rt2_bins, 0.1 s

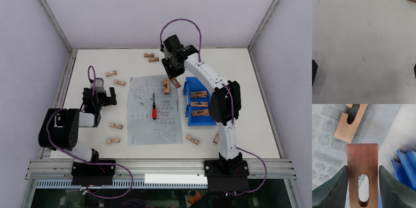R 430 -64 141, 42 20 -88, 44 -90 1, 28. L 379 286 47, 92 -6 -38, -5 -100 4, 87. Camera -173 1 948, 48 2 -88, 1 -100 -2

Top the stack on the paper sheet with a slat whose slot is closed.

0 130 131 113 129 126 110 253 128 128 128 128 128 128 1
